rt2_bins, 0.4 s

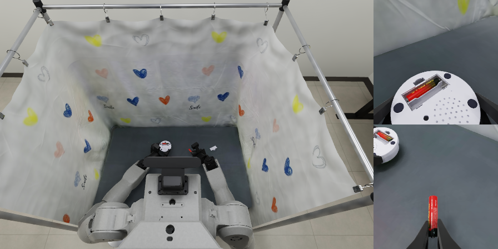R 478 -101 74, 61 47 -63, 58 -82 -5, 9. L 542 93 32, 75 -62 -24, -63 -77 2, 85. Camera -87 -35 1385, 52 -2 -86, -1 -100 2

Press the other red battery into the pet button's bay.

0 146 169 131 129 143 184 255 128 128 128 128 128 128 128
